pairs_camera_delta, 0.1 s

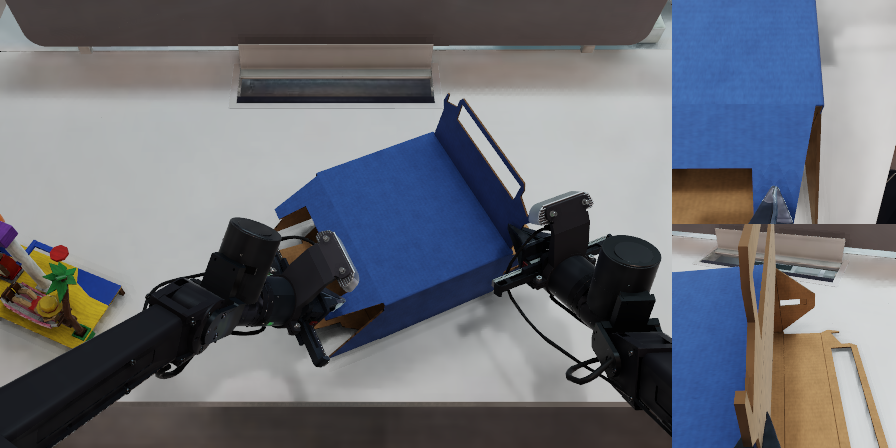R 239 11 830, -40 -52 76, 91 -30 28, 2. L 0 101 807, 68 10 72, 40 78 -49, 0. Camera 867, -1 -53 -85

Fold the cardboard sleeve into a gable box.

R: position x=-1 y=+4 z=+9 rotation rx=-1.6 ry=+0.1 rz=-0.1 grip=-2 | L: position x=+1 y=+2 z=+12 rotation rx=+0.1 ry=-0.3 rz=+0.2
